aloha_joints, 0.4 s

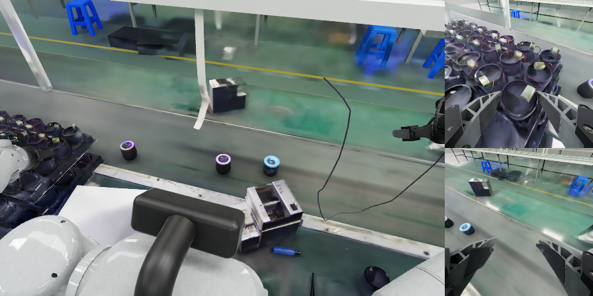R joints 29 -44 -58 -39 100 19 54, 642 -419 284, 66 39 -64, 51 -86 0, 78. L joints -11 29 16 -102 -99 30 25, 323 683 150, 61 47 -64, 61 -79 0, 62. Camera -87 -88 774, 70 22 -68, 31 -95 0
[-0.197, 0.512, 0.281, -1.779, -1.732, 0.530, 0.444, 0.78, 0.509, -0.769, -1.009, -0.685, 1.738, 0.326, 0.943, 0.99]

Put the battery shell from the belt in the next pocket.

[-0.194, 0.510, 0.301, -1.778, -1.726, 0.510, 0.439, 0.27, 0.509, -0.769, -1.009, -0.685, 1.738, 0.326, 0.943, 1.00]
